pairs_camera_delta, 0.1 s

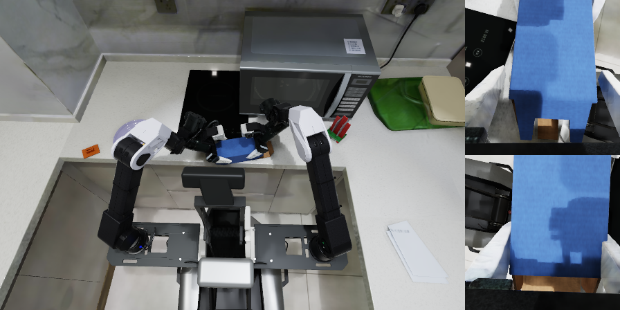R 59 -31 989, -63 48 61, -17 -85 49, 81. L -31 -20 968, 79 19 59, 18 84 -51, 101. Camera 888, -2 -49 -87

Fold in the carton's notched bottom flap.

R: position x=+0 y=+2 z=+1 rotation rx=-0.3 ry=+0.4 rz=-0.1 grip=-13 | L: position x=-18 y=-10 z=-23 rotation rx=-0.2 ry=-0.3 rz=-0.2 grip=+1
